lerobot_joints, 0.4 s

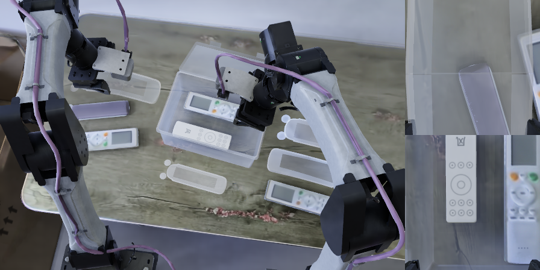R joints 21 107 96 -66 -22 -56, 349 -24 185, 5 42 -91, 99 -16 -2, 57. L joints 15 121 114 -86 17 109, 395 285 168, 2 -30 -95, -100 6 -4, 57. Camera -13 15 949, 36 5 -93, 13 -99 0
{"right_j1.pos": 21.4, "right_j2.pos": 107.3, "right_j3.pos": 95.6, "right_j4.pos": -65.8, "right_j5.pos": -21.7, "right_j6.pos": -56.2, "right_grip.pos": 64, "left_j1.pos": 14.7, "left_j2.pos": 121.4, "left_j3.pos": 114.1, "left_j4.pos": -85.8, "left_j5.pos": 17.0, "left_j6.pos": 109.1, "left_grip.pos": 64}

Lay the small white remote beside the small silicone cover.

{"right_j1.pos": 31.2, "right_j2.pos": 120.8, "right_j3.pos": 96.0, "right_j4.pos": -55.9, "right_j5.pos": -17.0, "right_j6.pos": -46.8, "right_grip.pos": 63, "left_j1.pos": 14.7, "left_j2.pos": 121.4, "left_j3.pos": 114.1, "left_j4.pos": -85.7, "left_j5.pos": 17.0, "left_j6.pos": 109.1, "left_grip.pos": 49}
